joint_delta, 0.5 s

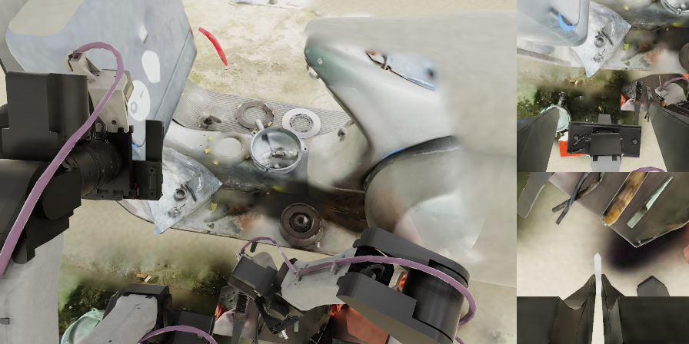R joints 72 102 36 -17 4 32, 66 -8 -63, 11 10 -99, 64 -77 -1, 5. L joints 6 53 97 -89 0 0, 144 245 350, 71 7 -70, 10 -100 0, 87. Camera -116 6 811, 54 10 -84, 18 -98 0

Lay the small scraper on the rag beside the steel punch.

R476639392698515630497
